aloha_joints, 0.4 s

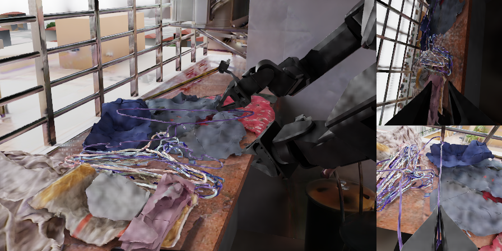R joints -43 30 79 -121 -16 -69 75, 412 -93 160, 74 12 -66, 21 -98 6, 4. L joints 13 -82 -73 133 -16 19 -23, 261 228 153, 75 -48 -46, -58 -13 -81, 33. Camera 132 1018 492, 31 -90 -32, -95 -32 0
[0.232, -1.424, -1.272, 2.326, -0.278, 0.331, -0.401, 0.33, -0.752, 0.519, 1.373, -2.120, -0.275, -1.202, 1.306, 0.04]

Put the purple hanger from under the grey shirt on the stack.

[0.203, -1.517, -1.282, 2.278, -0.215, 0.395, -0.313, 0.34, -0.806, 0.240, 1.516, -1.833, -0.090, -1.240, 1.437, 0.00]
